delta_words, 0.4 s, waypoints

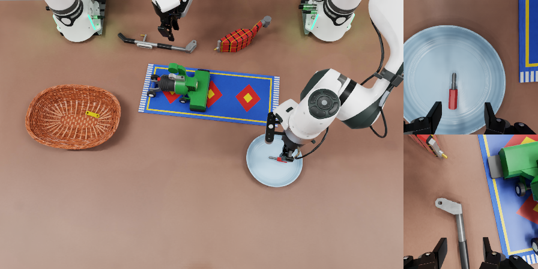R -123 912 735, 14 99 -8, -30 -3 -95, 50. L 263 949 289, -1 100 3, 20 -2 98, 58. Camera 1039, -2 94 33, 100 2 0

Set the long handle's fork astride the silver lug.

R right 10 down 13 away 14 tipaway 2 ccw 5 tipleft 1 close 1 L right 11 up 2 near 22 tipnear 1 cw 2 open 1
